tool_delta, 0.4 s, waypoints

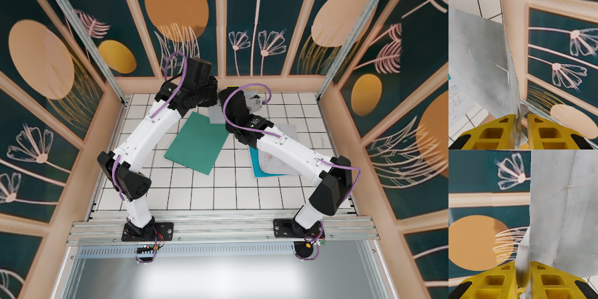R 31 499 528, 0 20 98, 4 98 -20, 8. L -37 504 549, 32 56 77, -1 -81 59, 9. Camera 845, 0 87 50, 100 0 0

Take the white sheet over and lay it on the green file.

R501497498501499501492 L505494505502502501491
